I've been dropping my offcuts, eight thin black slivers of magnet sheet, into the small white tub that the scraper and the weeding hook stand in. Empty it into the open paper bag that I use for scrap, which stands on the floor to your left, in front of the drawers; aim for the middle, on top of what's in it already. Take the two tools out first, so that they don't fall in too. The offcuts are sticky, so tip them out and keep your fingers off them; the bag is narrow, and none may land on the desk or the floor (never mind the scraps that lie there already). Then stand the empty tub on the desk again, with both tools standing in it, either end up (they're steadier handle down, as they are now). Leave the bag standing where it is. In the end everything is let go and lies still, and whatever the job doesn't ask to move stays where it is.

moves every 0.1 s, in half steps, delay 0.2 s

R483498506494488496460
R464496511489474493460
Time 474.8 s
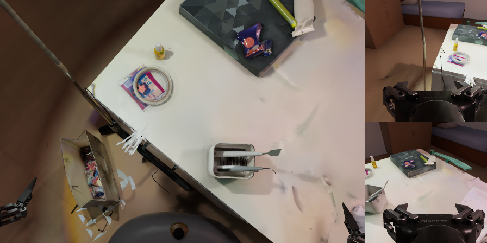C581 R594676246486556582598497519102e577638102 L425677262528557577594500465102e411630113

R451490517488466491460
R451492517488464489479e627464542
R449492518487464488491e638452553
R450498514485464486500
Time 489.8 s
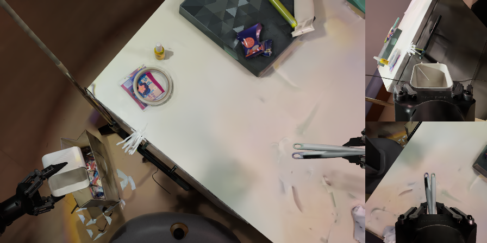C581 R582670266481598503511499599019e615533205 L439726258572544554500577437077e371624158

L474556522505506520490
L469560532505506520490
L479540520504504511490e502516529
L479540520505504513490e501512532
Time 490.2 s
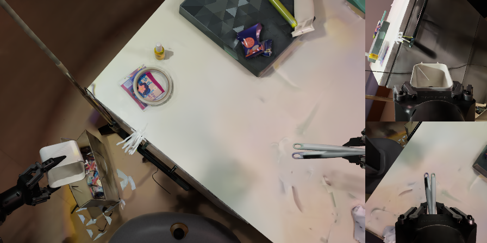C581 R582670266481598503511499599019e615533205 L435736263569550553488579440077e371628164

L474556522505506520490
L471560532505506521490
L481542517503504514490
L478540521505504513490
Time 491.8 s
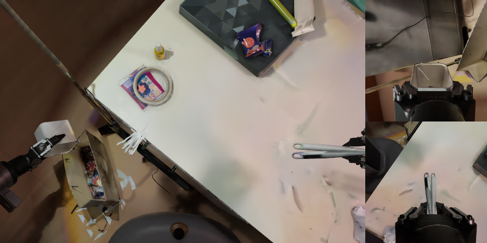C581 R582670266481598503511499599019e615533205 L417776283548571552443570458077e386650186

L481534513502504512490
L482530515502502512490
L486526509503502508490
L490520508502502506490
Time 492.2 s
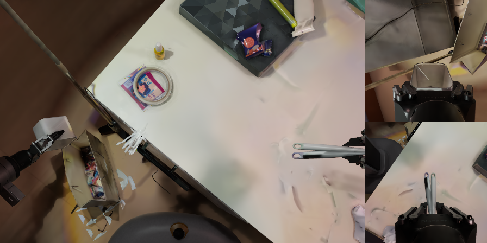C581 R582670266481598503511499599019e615533205 L413783286543573553436566461077e390654192

L489518506500502506490
L494512506
L496510506501500504490
L494512502
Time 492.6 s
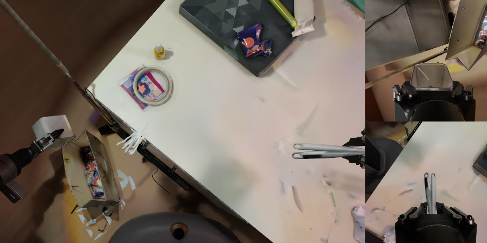C581 R582670266481598503511499599019e615533205 L411787288541574553432564463077e394656195

L496512501501502504490
L495512504
L497506503
hold
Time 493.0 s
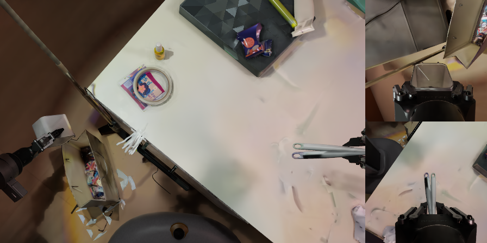C581 R582670266481598503511499599019e615533205 L410789289540575553431562464077e395657197

hold
hold
L503508497507506513490
L507516495512512523490
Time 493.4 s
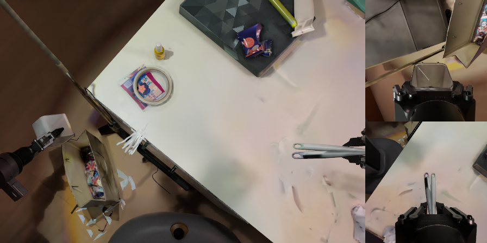C581 R582670266481598503511499599019e615533205 L410789289539575554430562464077e396658198

L519520487515516524490
L521520488518516527490
L523520486518516527490
L523520486518514526490
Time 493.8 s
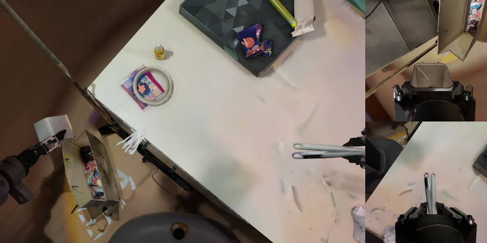C581 R582670266481598503511499599019e615533205 L410793289531575558418552476077e397659195

L517514488522506520490
L514512485526502514490
L507510476526500514490
L500504477526498514490
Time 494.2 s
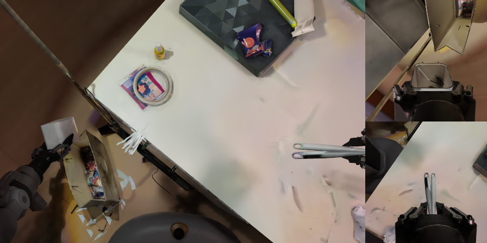C581 R582670266481598503511499599019e615533205 L414795288523569569409540491077e401662192

L501484478527498512490
L499468479527498510490
L496456482526498508490
L503450484525500506490
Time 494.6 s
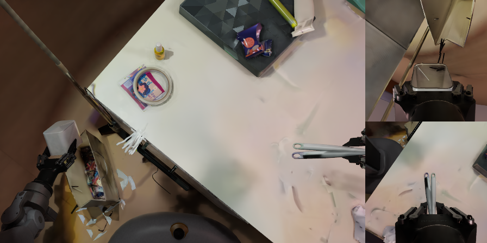C581 R582670266481598503511499599019e615533205 L415793285516554582405532498077e408667188

L508470493514500504490
L505494496e508504487
L503496503e508504493
hold
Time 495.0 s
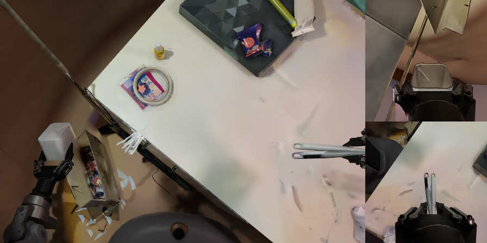C581 R582670266481598503511499599019e615533205 L414786282514544589404528502077e408667183

hold
hold
L510472481495500487490
L516444462491500474490
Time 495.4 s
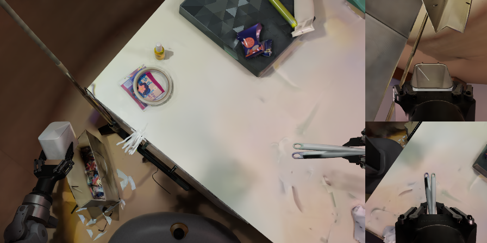C581 R582670266481598503511499599019e615533205 L414785283514543589404528501077e409667182

L523420456488500466490
L539408461489500462490
L544404461489500462490e437430429
L540406458489502462490e448430436
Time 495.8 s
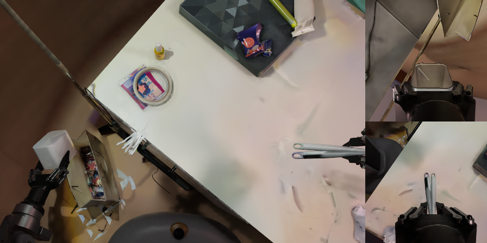C581 R582670266481598503511499599019e615533205 L416775274521548585411545496077e394656170

L532404459489500464490
L528406460488500466490
L533408456487500462490
L533408454487500462490
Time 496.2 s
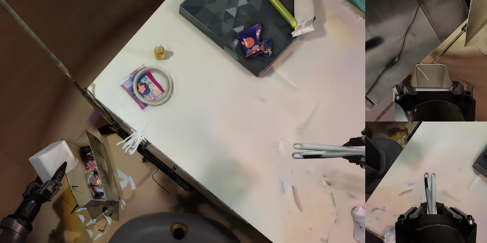C581 R582670266481598503511499599019e615533205 L422757264533549580426567489077e381641159

L530410453487502464490
L531410455487502464490
L528412454488500466490
L530412453487500464490
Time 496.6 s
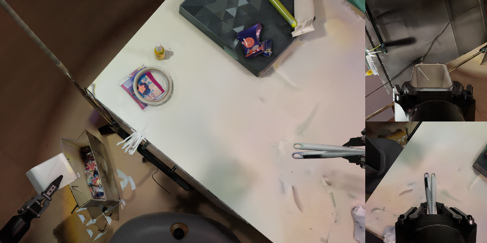C581 R582670266481598503511499599019e615533205 L427741254545547576445581482077e373626156

L536416458485502465490
L539420465484502467490
L527452482491502480490
L513484493498502494490
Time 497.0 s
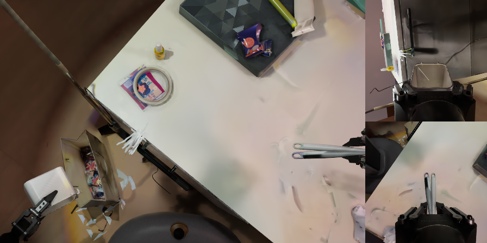C581 R582670266481598503511499599019e615533205 L434722244557542571471591470077e366609158

L499496503
L499496503
L499496504
L499496504
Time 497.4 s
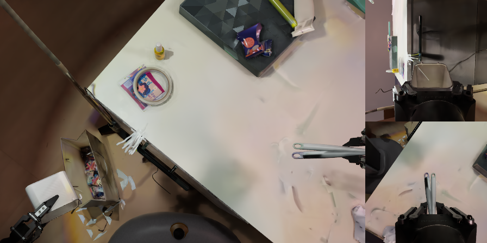C581 R582670266481598503511499599019e615533205 L436718242560540569476591468077e365604160

L499498504
hold
hold
hold
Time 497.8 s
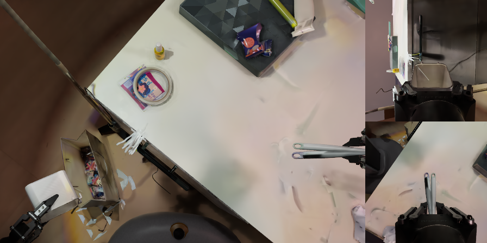C581 R582670266481598503511499599019e615533205 L436718242560540569476592468077e364604160

L525472491493500486490
L547444483484502472490
L569436486478506468490
L578440493476506468490
L579452502480506473490
L572464506482506479490
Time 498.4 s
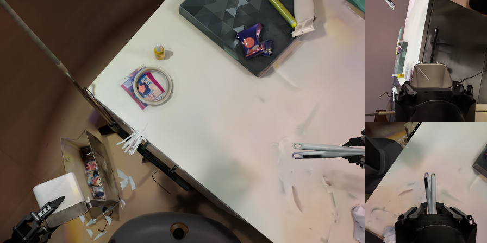C581 R582670266481598503511499599019e615533205 L443709240567537565490590459077e362598165

L565468511483506481490
L567470510483506483490
L569474514483506483490
L571474515483508483490
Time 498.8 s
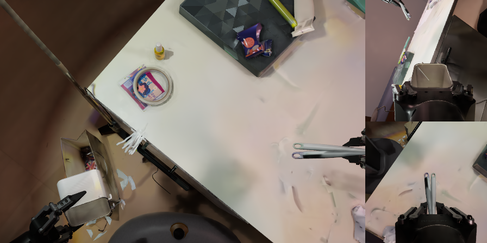C581 R582670266481598503511499599019e615533205 L459701242575534556504583445077e361597172

L546482511490506489490
L546482511489504487490
L559482511484504484490
L570472518483506483490
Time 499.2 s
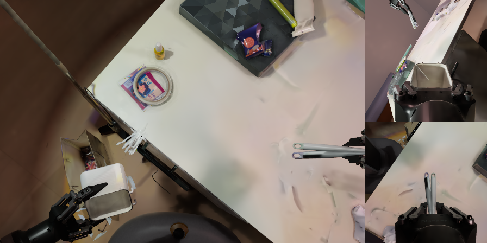C581 R582670266481598503511499599019e615533205 L471696245581532549509576436077e362602173

L548480510490504489490
L547482513490504489490
L562486512481506488490
L571478520482508485490
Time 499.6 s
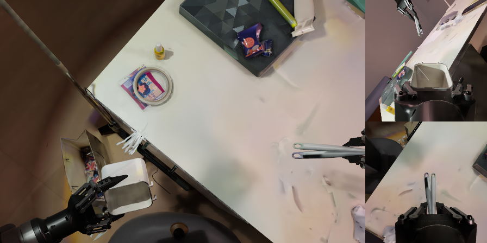C581 R582670266481598503511499599019e615533205 L482693248585529543514568428077e364611172

L547484513488506491490
L545490514487504494490
L558492515480506492490e530568506
L571484520479508488490e538580512
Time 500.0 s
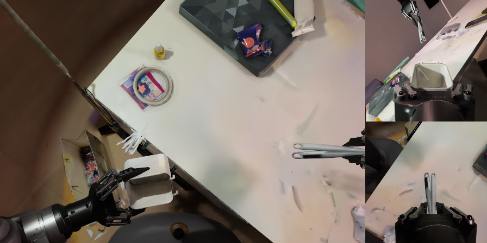C581 R582670266481598503511499599019e615533205 L493690252589528536515557419077e367622173

L541492515487504494490
L541496515486506496490
L558500515478508497490
L563492522479508495490
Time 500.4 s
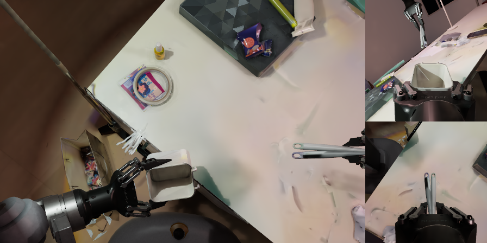C581 R582670266481598503511499599019e615533205 L504688255592528528514545412077e373634175

L564500518476510498490
L567506521473510501490
L555500519479508501490
L555504519477510502490
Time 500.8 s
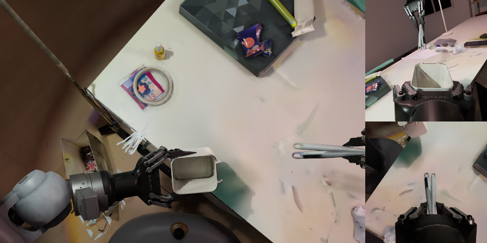C581 R582670266481598503511499599019e615533205 L517688259594531517508528404077e382646184

L564508520473512501490e568554561
L556502520478508499490e562544550
L546524516481506500490
L549546512482508502490
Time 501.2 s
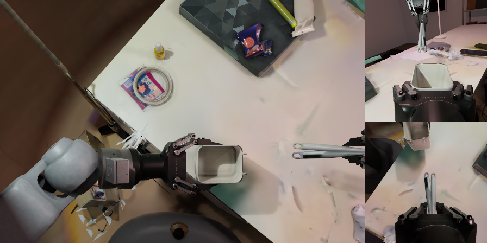C581 R582670266481598503511499599019e615533205 L529688262594533505501511401077e393656196

L541540509485506501490
L521548505492502501490
L511564500
L507554495
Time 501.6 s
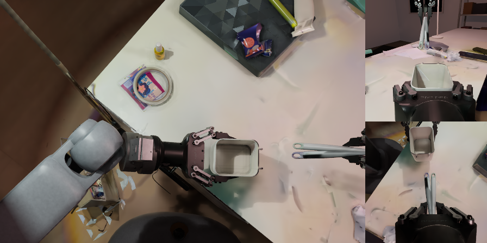C581 R582670266481598503511499599019e615533205 L538695265594534497497501400077e403661203

L503536497
L501518497500500500525
L502508495500502500525
L504502494500502500521
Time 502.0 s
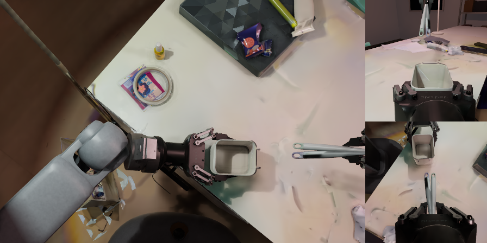C581 R582670266481598503511499599019e615533205 L538704265594534497497500400078e406663203

L503500497500500500507
L503500497
L503500497
L503500497
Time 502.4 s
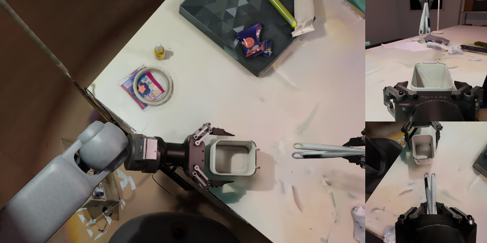C581 R582670266481598503511499599019e615533205 L538704265594535497497500400101e406663203

L497472497
L489446500
L482422504
L480414505e480488497
L489444504e492496496
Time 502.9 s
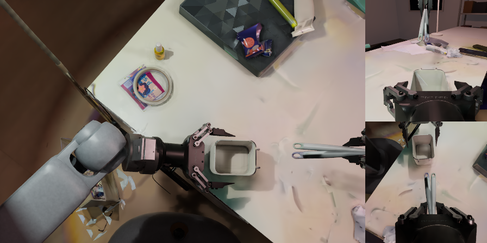C581 R582670266481598503511499599019e615533205 L538700264594535496496499400101e404662203

L496480501
L497502497
hold
hold
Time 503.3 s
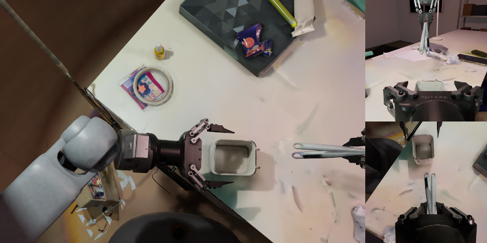C581 R582670266481598503511499599019e615533205 L536689265594534497496500400101e401660202

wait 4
R472502499499498496490 L470494500501496502500
R444504497499496490490 L441490500499492503500
R442506493499494492490 L446490502499494503500
R442506491499494492490 L456490501501494502500
R434508494498496488490 L451488500501492502500
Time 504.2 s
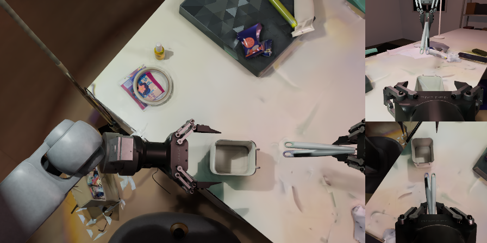C581 R575670266484599503510499600019e611532209 L528688265593536499500499400101e396657199

R425506493498494488490 L447490500501492504500
R430512493498494488490e448498550 L453488500501494502500
R430516493498494488490 L458490500501494502500
R433518492499494490490 L462492501
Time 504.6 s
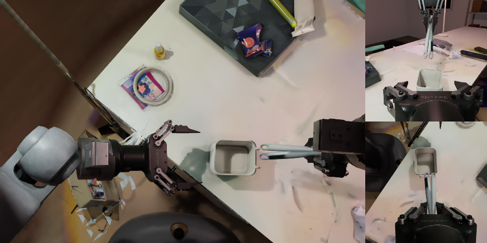C581 R564671266491600502508499600019e604530216 L519687265593538504504499400101e389653194

R447536493498494494490 L466492499501496502500e483486476
R458554494e442520557 L466492499501494502500e484486474
R471548495499498496490e446516547 L474494499
R480552498 L477494502
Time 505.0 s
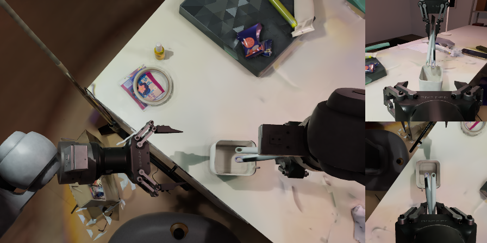C581 R550677265498600501505499600019e593532227 L509685265592539508509499400101e384648189

R479564501 L475494502500496500500
R484552497 L479496501
R486548496 L483496500
R484554502 L481494500503498501500
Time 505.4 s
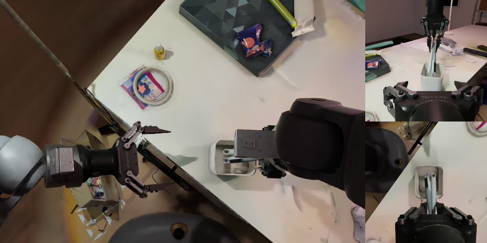C581 R546688265499600501504499600019e585539237 L504684265591540510511499401101e380645186

R486548496 L479496501501496502500
R489532498 L483494500
R494516500500500500525 L485496501
R497506499500500500525 L487498500502498499500
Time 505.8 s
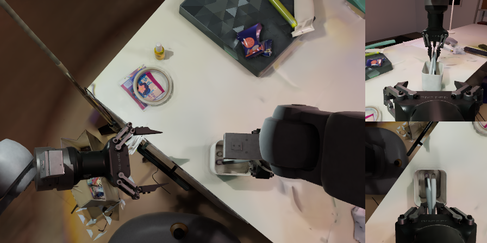C581 R543697265499600500504500600019e583545242 L500683265591541511513499401101e378642184

R499500503500500500520 L494498500
R500500500500500500506
R500470500
R499440498
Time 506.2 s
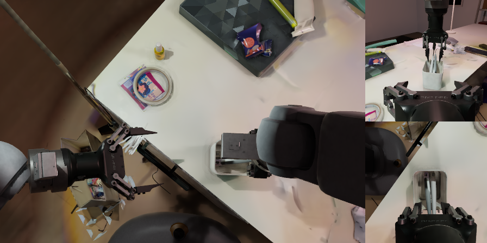C581 R542698265499600501505499600042e583546243 L498683265591541512514500401101e377640182

R499444503
R503446501500502506540
R508438497499502509540
R510436503503502508540
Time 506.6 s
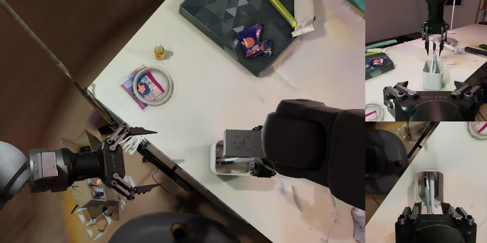C581 R542689265498600500505500600048e584540238 L498683265591540513514500401101e377640182

R504456501502502506530
R505466496500502506518
R506468498500502506508e506474470
R506470500e501474472
